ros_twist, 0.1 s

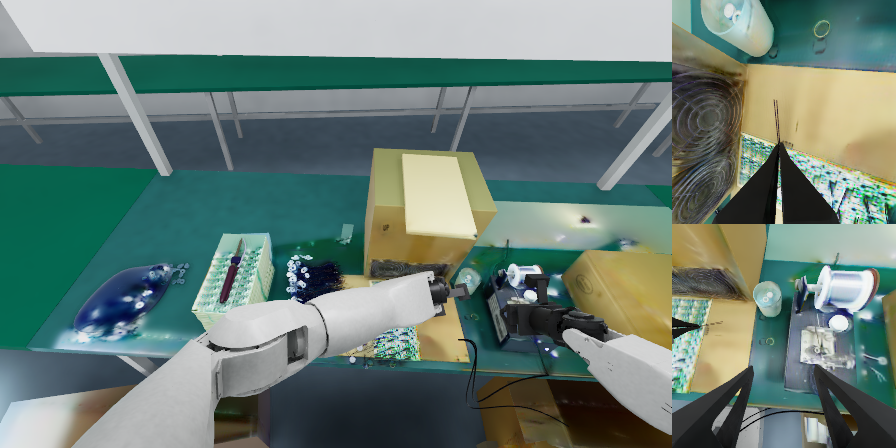R 527 -404 152, 62 2 -79, 3 -100 1, 71. L 605 -207 69, 38 -23 -90, -92 -14 -35, 2. Base. Camera 157 59 871, 69 0 -73, 1 -100 0

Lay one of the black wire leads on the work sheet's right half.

right_twist: {linear: {x: 0.000, y: 0.000, z: 0.000}, angular: {x: 0.00, y: 0.00, z: 0.00}}
right_gripper: {position: 0.072}
left_twist: {linear: {x: -0.006, y: -0.033, z: -0.075}, angular: {x: -0.08, y: 0.03, z: -0.04}}
left_gripper: {position: 0.000}
cmd_vel: {linear: {x: 0.000, y: 0.000}, angular: {z: 0.00}}
